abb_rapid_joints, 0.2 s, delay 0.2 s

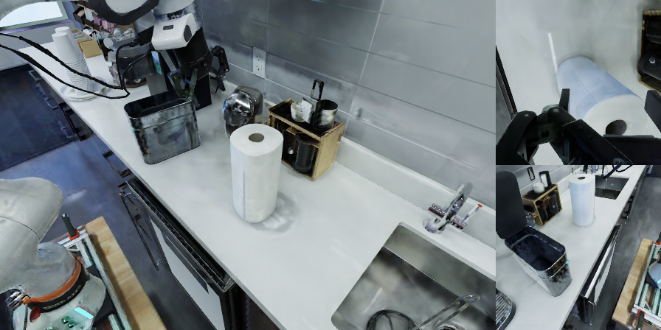R joints -42 -31 34 -120 19 108 80, 490 7 366, 25 -3 -97, 96 -9 25, 75. Camera 163 -527 698, 48 56 -68, 76 -65 0
MoveAbsJ [-42.5,-31.2,33.9,-119.7,18.5,107.6,80.5], vmax, fine, tool0;
g_MoveTo 75.2;

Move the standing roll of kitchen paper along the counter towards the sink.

MoveAbsJ [-46.1,-22.2,33.3,-113.8,13.4,102.3,77.6], vmax, fine, tool0;
